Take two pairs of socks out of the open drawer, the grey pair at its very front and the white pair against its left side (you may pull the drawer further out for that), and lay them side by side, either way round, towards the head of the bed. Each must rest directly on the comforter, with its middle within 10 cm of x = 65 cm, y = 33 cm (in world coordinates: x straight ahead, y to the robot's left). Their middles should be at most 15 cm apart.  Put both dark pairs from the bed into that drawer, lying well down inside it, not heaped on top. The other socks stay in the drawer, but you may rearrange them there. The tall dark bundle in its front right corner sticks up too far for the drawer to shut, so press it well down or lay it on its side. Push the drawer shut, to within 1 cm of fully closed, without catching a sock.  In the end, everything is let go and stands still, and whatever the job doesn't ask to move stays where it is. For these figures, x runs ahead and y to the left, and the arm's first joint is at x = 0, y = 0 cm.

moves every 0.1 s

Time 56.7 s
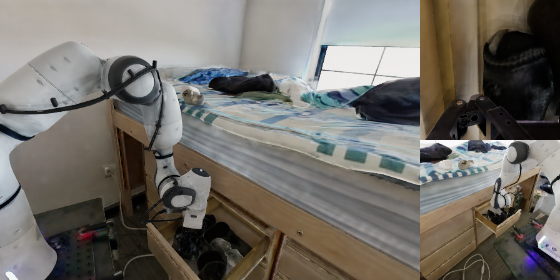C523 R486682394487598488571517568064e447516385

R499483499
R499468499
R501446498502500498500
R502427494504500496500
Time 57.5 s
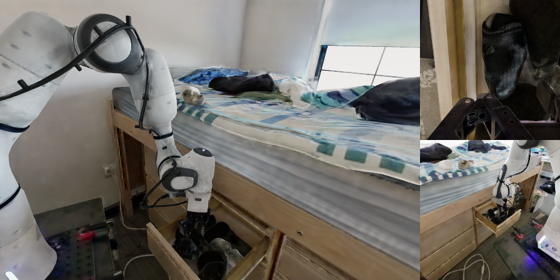C523 R494659392493600495572508569047e441498375

R538473443503501496480
R549486436503500496488
R555493434503500496478
R560496436503500496488
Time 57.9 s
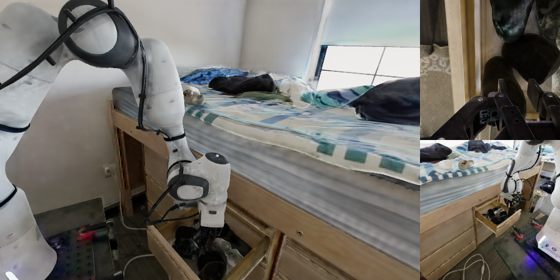C523 R508653372497600498573504569026e444495363

R553499451502500496483
R543502464502500498492
R526505484501499499494
R513505497
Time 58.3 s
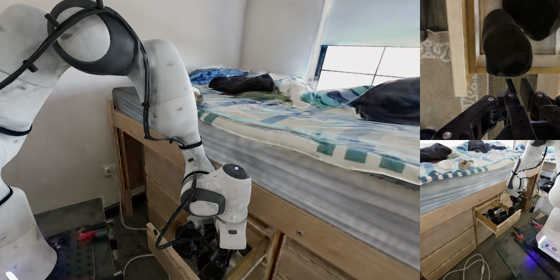C523 R520653359499600500573500568013e449497355

R504504504
R500503505
R500502503
hold
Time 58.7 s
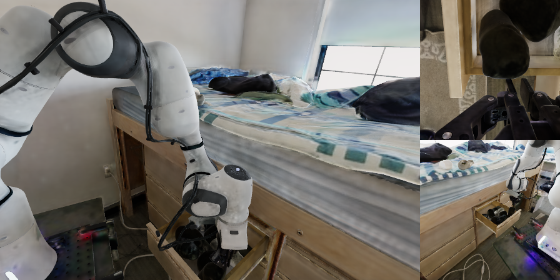C523 R520653360499600501572500569013e450498355

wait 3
R496510501
R491520503
R488527505
R488530507
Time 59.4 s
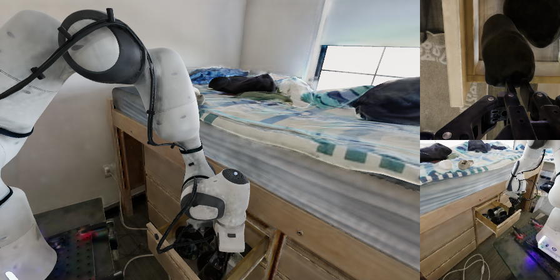C523 R518658361498600500572501570013e452500356

R488529507
R489528508
R488528508
R487529508
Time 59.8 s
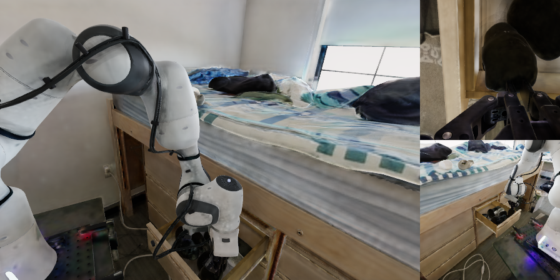C523 R515665363499600500571501571013e454504357

R490523506500503499500
R493516504500503499500
R496510502500503499500
R498506501500503499500
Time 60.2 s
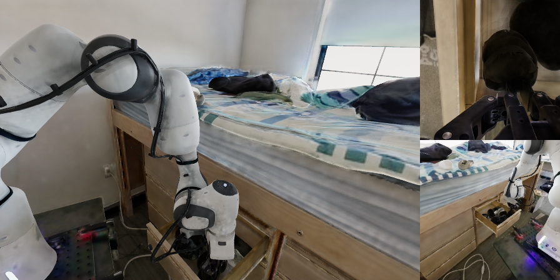C523 R513669364499600500570501571013e456507358

R498504501500503499500
R498504501500503499500
R498504501500503499500
R498503501
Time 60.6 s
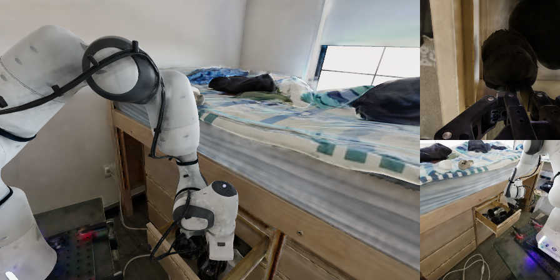C523 R513669364499600500572500569013e456508358

R498502501
R498500501
hold
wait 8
R498481499500495499495
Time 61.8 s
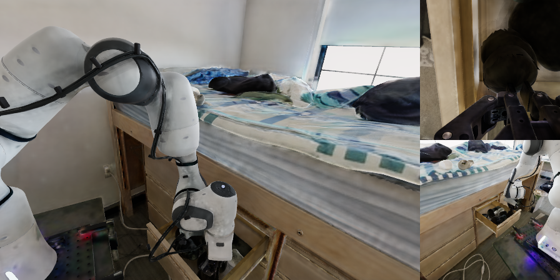C523 R513670365500600500573500569013e456507358

R497464498501490499495
R492447495501483498488
R488435492502479497492
R475440486502474496494
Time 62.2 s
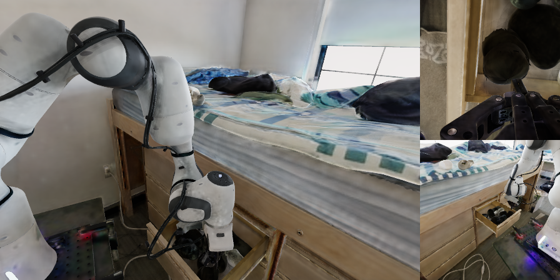C523 R512660365502600501563498577000e451500356

R463451481502470495500
R443468475503464494500
R428482471503459492500
R427495474503458492500
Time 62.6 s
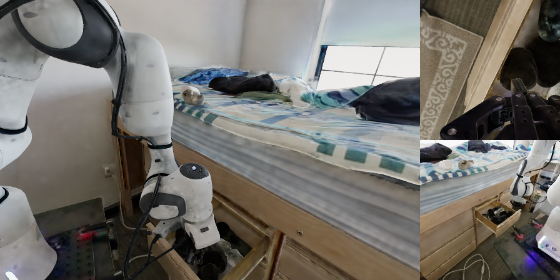C523 R496652361507600506535492593000e445490347

R433504479503459491500
R451519492502461491500
R467532504501462491500
R483543513501467492500
